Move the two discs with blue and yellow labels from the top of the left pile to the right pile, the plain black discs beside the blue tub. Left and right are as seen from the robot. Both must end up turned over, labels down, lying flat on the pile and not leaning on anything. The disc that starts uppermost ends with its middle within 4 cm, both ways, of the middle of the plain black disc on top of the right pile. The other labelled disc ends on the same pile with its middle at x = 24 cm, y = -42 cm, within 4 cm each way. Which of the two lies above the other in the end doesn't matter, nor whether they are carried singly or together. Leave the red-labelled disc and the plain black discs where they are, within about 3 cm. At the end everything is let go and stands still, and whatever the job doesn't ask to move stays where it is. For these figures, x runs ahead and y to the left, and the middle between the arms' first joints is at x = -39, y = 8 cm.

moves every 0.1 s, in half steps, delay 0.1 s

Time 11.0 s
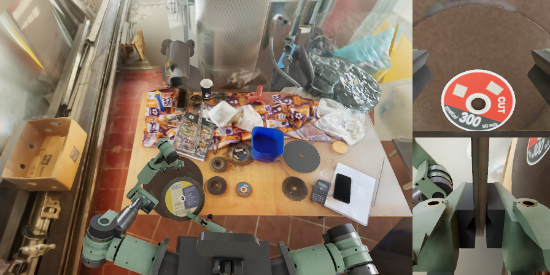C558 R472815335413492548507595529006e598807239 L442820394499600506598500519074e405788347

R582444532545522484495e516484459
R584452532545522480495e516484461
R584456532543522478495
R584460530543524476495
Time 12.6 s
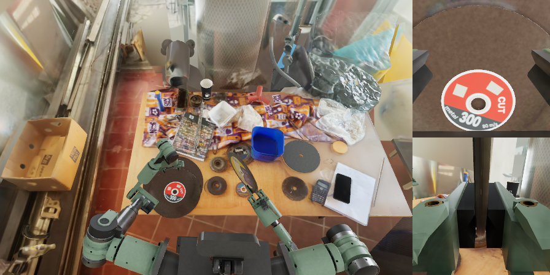C558 R550793362450488586586484548006e601792214 L442820394499600506598500519074e405788347

R602488531518526457495e510496496
R604492531514524455495e514500499
R606492531512524455495
R610496533510524453495
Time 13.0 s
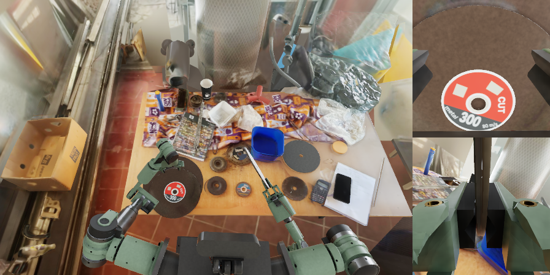C558 R572791369463493593582451529006e602791213 L442820394499600506598500519074e405788347

R610498533508524454495
R610500533506524454495e511512516
R614502535504524454495e517514519
R618506536500522452495
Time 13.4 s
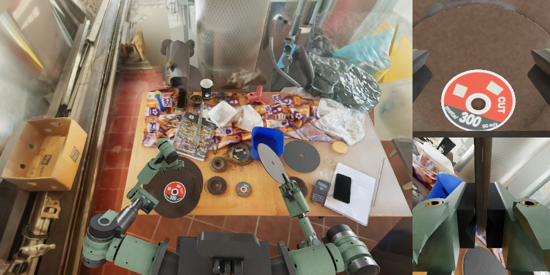C558 R596792375479500598564424514006e608793216 L442820394499600506598500519074e405788347

R618508538498522452495
R618512540494522452495e578516532
R618516542492520454495
R622524544490520452495
